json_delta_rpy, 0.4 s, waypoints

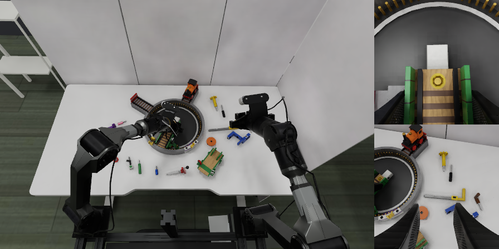R 300 -241 317, 70 18 -69, 23 -97 -2, 33. L 407 20 55, 47 -19 -86, -39 -92 -1, 61. Camera -106 -36 939, 51 -2 -86, 1 -100 3

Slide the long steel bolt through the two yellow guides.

{"right": {"position": {"x": 0.1, "y": 0.0, "z": -0.1}}, "left": {"position": {"x": 0.9, "y": -0.5, "z": 0.5}, "rotation": {"roll": 0.0, "pitch": -0.1, "yaw": -0.1}, "grip": 0.74}}
